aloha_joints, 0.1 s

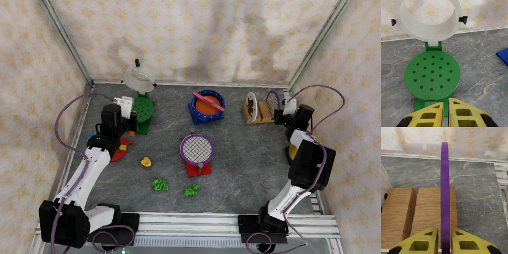R joints -22 109 63 13 -24 -15, 501 -426 114, 86 10 -50, 12 -99 0, 6. L joints -5 71 55 -15 -1 3, 393 243 227, 84 -12 -54, -15 -99 -1, 0. Camera -108 11 995, 50 -1 -87, 1 -100 2
[-0.085, 1.241, 0.956, -0.266, -0.014, 0.047, 0.00, -0.378, 1.896, 1.099, 0.224, -0.424, -0.261, 0.06]

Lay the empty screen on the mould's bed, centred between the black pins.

[-0.085, 1.241, 0.956, -0.266, -0.014, 0.047, 0.00, -0.380, 1.864, 1.123, 0.168, -0.427, -0.263, 0.00]
